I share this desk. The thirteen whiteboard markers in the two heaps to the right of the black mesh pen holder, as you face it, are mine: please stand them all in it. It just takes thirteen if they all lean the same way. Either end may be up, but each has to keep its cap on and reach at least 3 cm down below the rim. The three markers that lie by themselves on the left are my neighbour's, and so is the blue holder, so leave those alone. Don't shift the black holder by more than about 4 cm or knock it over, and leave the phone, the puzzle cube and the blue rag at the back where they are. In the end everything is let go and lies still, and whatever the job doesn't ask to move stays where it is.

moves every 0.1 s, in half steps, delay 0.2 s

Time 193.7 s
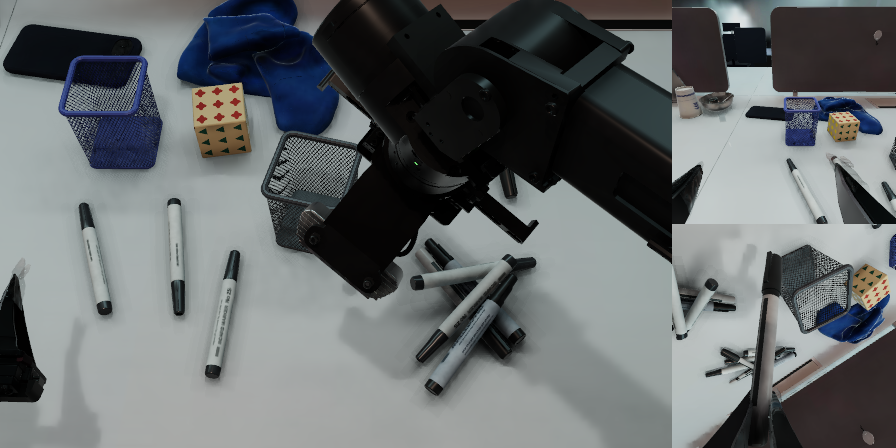C558 R512623341495586551420466549013 L425631319504499600600498496088

R471474508513438440490
R479480506511452450490
R488484507508462460490
R499490506504480476490
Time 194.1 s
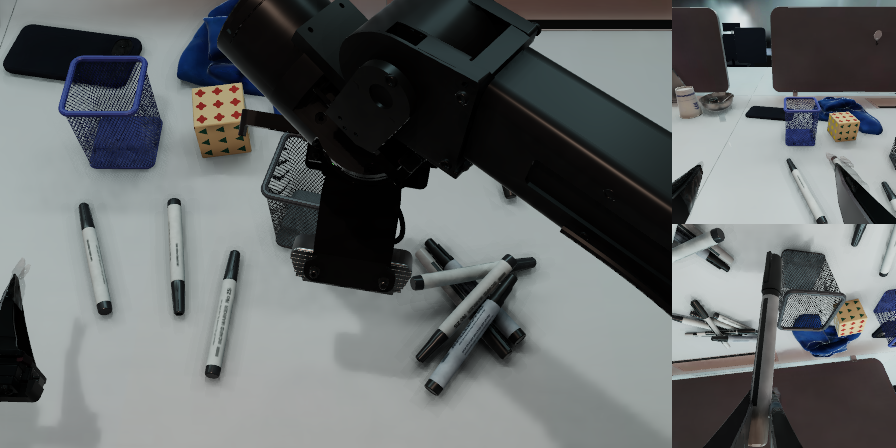C558 R504618342501582557401494510013 L425631319504499600600498496088

R506496501503492487490
R507498499502498493490
R507498499501498494490
R507498499
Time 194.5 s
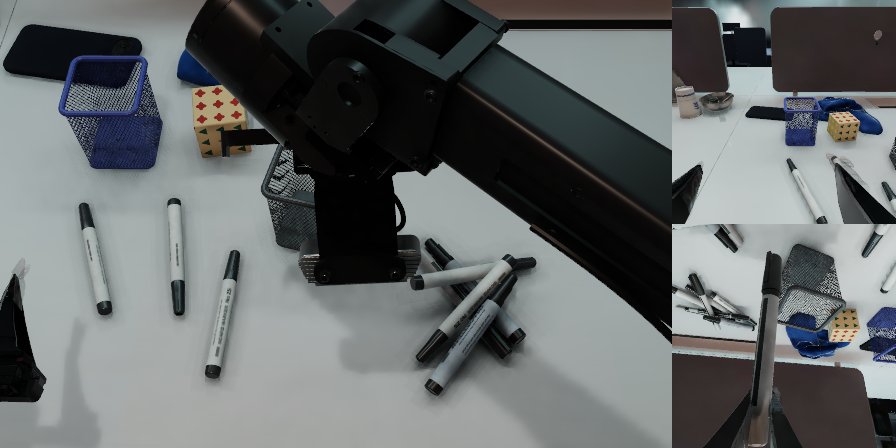C558 R502617342503580559400505498013 L425631319504499600600498496088

R507498499
R506498501
R506498501
R506498501
R507498499
R507498499
R506498501
R506498501
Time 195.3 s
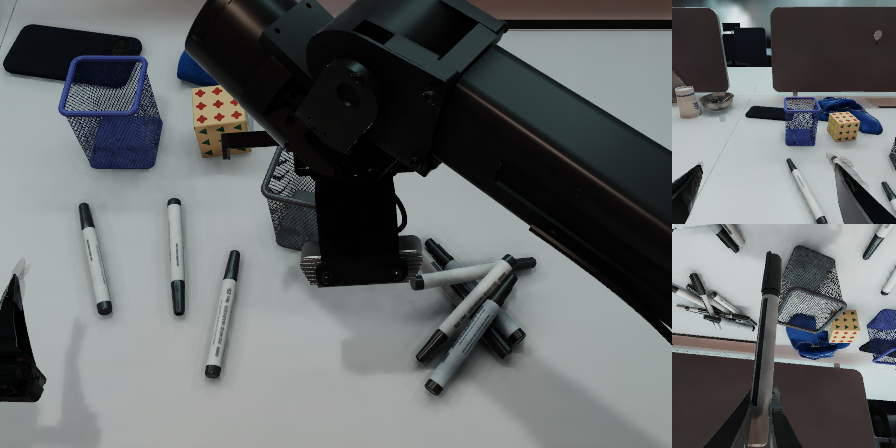C558 R503617342503580559400505497013 L425631319504499600600498496088

R506498501
R506498501
R506498501
R506498501
R504498502
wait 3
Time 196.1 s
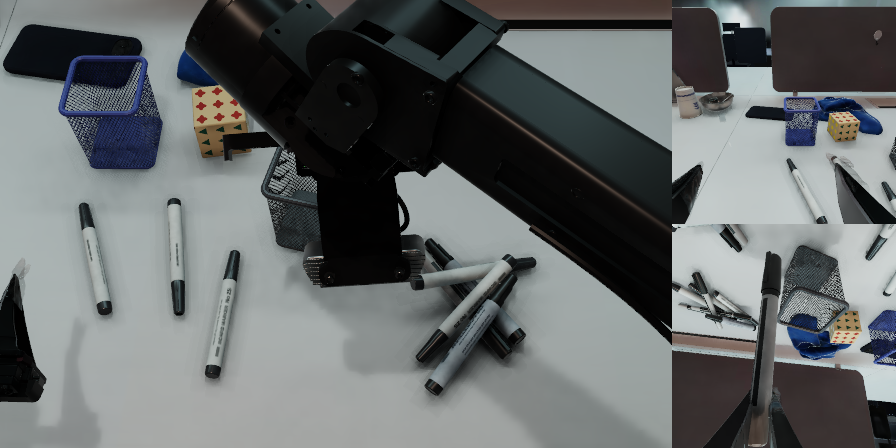C558 R503616342504580560400507497013 L425631319504499600600498496088

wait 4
R480498526504500499490
R459496554509500498490
R448500573513500497490
R448500573513498497490
R458498565513498503490
R468500552511500504490
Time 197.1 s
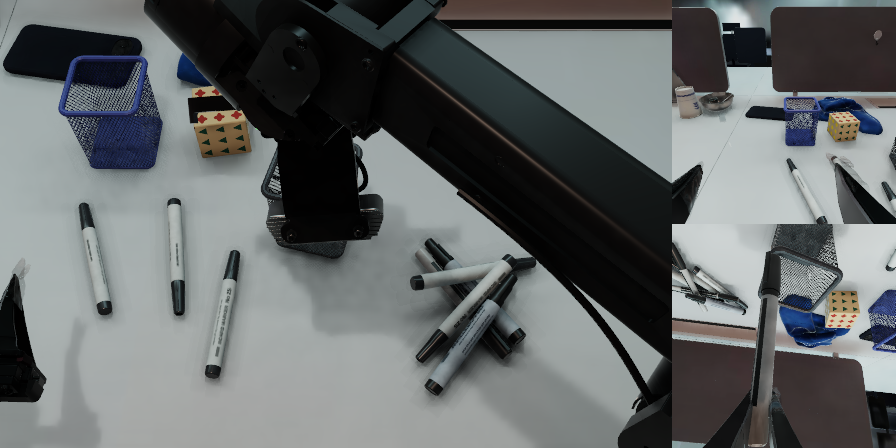C558 R495616353504576565400507498013 L425631319504499600600498496088

R472504548512500508490
R471510547512500511490
R480526532504500505490
R489544514495498497490
